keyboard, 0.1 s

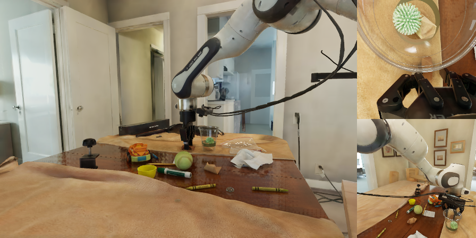R 43 223 900, 2 100 -3, -41 -2 -91, 42. Camera 250, 0 11 99, 100 2 0

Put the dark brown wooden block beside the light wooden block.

> x1
